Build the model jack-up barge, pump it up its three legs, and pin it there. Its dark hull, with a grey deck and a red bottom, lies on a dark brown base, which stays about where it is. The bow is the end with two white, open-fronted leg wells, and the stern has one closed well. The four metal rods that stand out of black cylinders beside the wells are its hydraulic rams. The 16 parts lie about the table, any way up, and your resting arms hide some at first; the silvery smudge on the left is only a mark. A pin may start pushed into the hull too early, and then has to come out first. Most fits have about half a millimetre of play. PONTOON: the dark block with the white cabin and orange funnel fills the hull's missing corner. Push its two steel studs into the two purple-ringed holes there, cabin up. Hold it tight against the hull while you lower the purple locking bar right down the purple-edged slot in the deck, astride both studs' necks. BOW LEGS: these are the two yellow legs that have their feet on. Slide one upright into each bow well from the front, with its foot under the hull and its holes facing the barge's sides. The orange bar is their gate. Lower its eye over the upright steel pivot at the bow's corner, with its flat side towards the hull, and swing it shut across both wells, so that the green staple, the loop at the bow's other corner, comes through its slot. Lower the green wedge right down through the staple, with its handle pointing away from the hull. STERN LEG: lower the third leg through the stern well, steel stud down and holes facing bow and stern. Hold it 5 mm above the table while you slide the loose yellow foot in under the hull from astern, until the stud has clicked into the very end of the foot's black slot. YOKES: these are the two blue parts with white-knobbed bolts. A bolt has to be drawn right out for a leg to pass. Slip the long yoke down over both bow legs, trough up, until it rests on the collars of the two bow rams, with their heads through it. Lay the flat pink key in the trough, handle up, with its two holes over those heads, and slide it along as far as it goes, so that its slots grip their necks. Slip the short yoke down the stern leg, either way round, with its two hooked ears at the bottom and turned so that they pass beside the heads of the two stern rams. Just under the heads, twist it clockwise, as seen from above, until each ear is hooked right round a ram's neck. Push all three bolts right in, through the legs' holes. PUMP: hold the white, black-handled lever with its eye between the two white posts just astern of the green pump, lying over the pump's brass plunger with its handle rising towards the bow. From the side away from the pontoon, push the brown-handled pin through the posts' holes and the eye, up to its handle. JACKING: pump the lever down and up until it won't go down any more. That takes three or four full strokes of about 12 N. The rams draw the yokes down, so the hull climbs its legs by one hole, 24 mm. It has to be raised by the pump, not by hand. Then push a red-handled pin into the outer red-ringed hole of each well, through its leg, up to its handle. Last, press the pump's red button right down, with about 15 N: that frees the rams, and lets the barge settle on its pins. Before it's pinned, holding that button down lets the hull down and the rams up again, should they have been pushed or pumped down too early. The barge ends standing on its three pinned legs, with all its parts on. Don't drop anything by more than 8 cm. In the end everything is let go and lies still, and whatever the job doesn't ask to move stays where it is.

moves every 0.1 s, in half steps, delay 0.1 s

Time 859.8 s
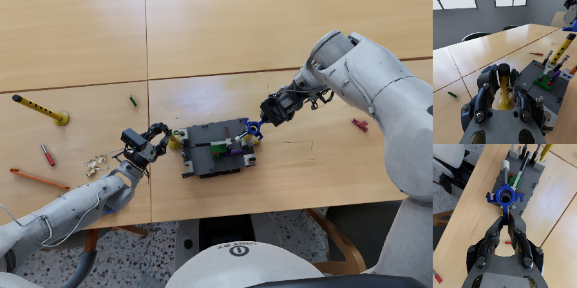C578 R536663302450579465442499582010e574568259 L461674302558507581581499442023e386609214

R500506502 L511494507500500498490
R502508502500496498490 L513494508
R502506502 L509494505
R500504500 L509496505
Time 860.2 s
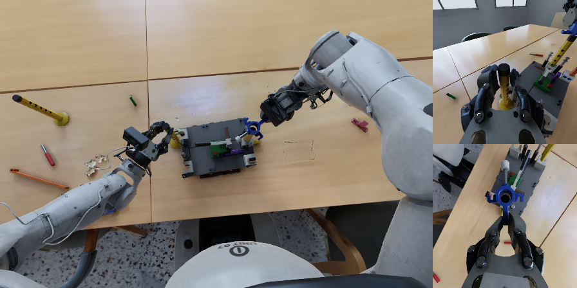C578 R536664302450579465441499581010e573569259 L463674303558507581581499442023e387609215

R500504498 L509496507500498498490
R500504498e486500500 L508496505
Re486500500 L504496500
R502504498
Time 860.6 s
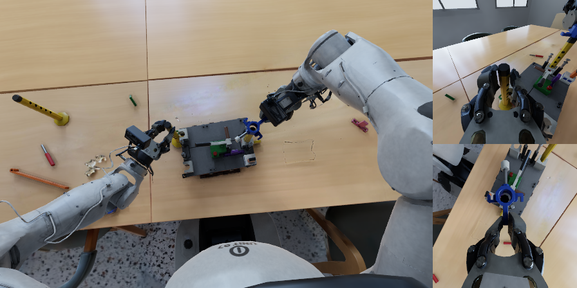C578 R535665302451579465440499580010e572570259 L464674303557506582582498443023e387609216

hold
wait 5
R500502500
R500506500500500502490
R500506500
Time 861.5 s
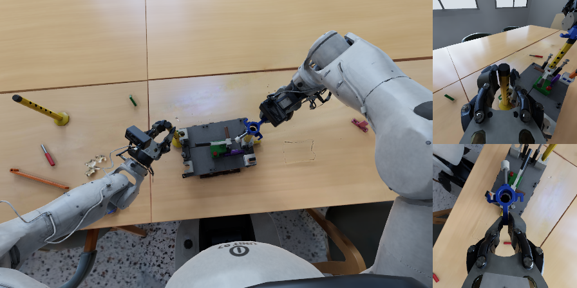C578 R535665302451579464440499580010e572570260 L464673303558506582582498442023e387609216

R502506500
R502506502
R502506502
R500508502
